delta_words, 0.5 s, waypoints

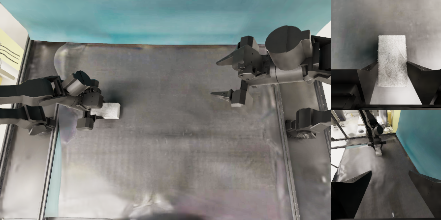R 129 503 242, -76 63 18, 23 0 97, 86. L -260 769 239, 47 88 -1, -2 0 -100, 51. Camera 791, -2 96 30, 100 2 0

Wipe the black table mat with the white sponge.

R right 0 tipaway 0 L left 1 near 32 close 7
